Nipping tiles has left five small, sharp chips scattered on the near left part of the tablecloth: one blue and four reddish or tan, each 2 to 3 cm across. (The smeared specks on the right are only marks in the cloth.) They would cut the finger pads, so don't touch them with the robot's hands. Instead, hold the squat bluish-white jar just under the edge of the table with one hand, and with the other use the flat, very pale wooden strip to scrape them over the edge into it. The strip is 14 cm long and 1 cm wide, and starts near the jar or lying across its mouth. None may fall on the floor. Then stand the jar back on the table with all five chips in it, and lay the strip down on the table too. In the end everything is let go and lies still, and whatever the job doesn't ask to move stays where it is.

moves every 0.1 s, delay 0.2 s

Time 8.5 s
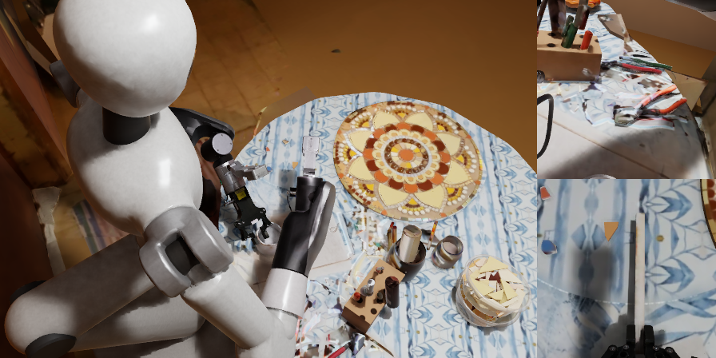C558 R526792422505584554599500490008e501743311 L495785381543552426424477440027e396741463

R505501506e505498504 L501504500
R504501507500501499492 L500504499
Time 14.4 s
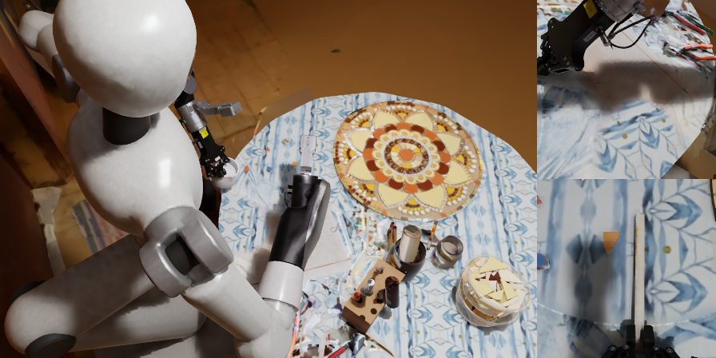C558 R525799427507584554599499488008e500745316 L468779429541570442452462421005e371701484

R484503500499497500492 L486511520503496507496
R477501500499496499492 L484517524502495508496
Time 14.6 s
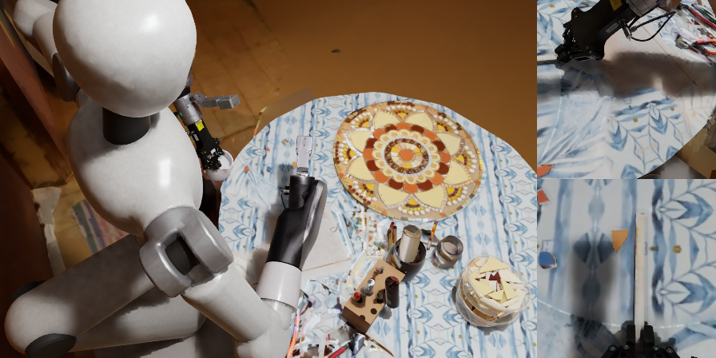C558 R522800428505584554599500490008e499745316 L464779434539574445458461418005e371694486

R472501501499495501492 L484519527503494508496
R472502500500496501492 L491526515502497505496
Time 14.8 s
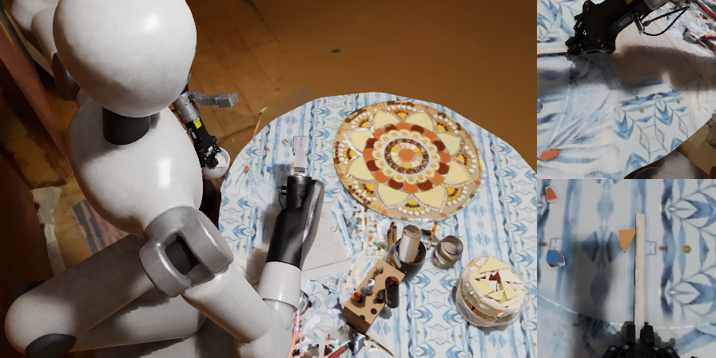C558 R521800428505584554600500491008e500745316 L463780436538575446461460417005e371692486

R473502500500496500492 L497534504
R471502499499495501492 L501538498
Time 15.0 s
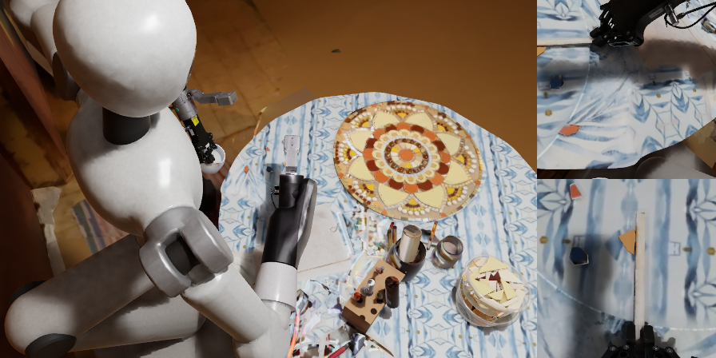C558 R516800428503584554600500494008e499745315 L460784442536578449467460415005e371689487

R481501499499497501492 L501525499
R480501499500497500492 L502525499
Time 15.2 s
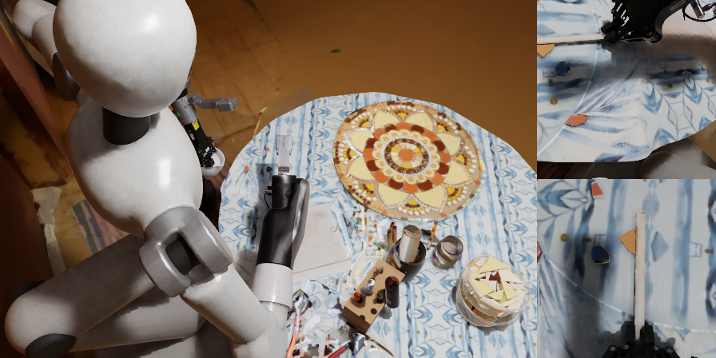C558 R509800428502584554600499498008e497746315 L459793444535579450467460414005e370698484

R473502499500496500492e499500497 L503532499
R469502498499495501492e500500498 L503534497
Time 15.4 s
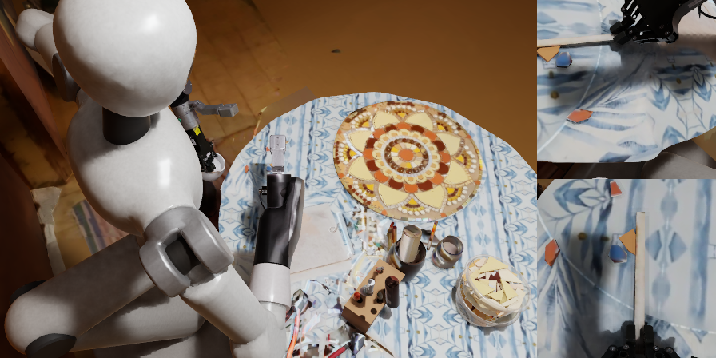C558 R506800428501584553600499500008e497746315 L459798443535579450468460414005e370704482

R474501497499495500492 L508519496
R478501497500496500492 L511507496
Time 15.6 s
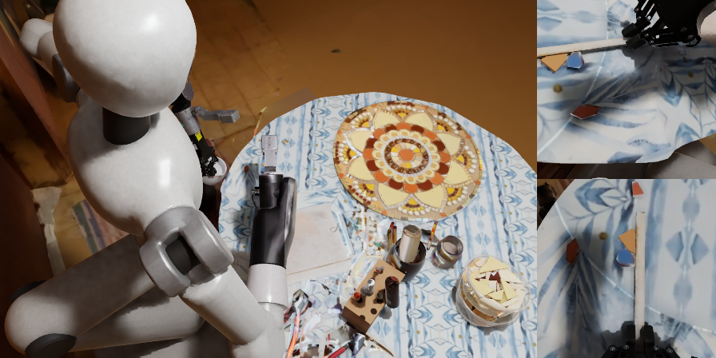C558 R501800429499584554600500502008e496747315 L459803444535579450468460414005e370708480

R478501497500496501492 L511502496
R482501498 L508502497
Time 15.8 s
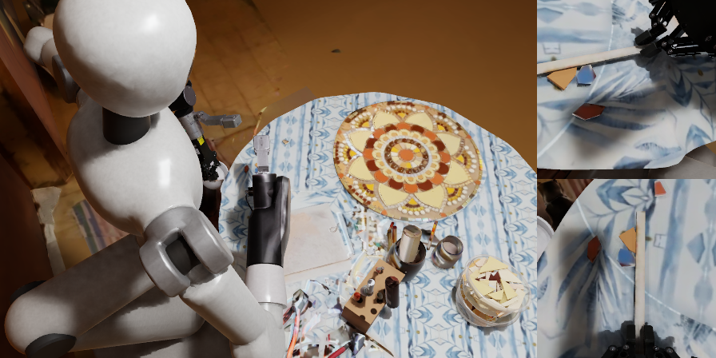C558 R495800428497585553600499506008e496747314 L461808443535579450468460414005e372713478

R488501498 L505501498
R489502498499498500492 L502501499
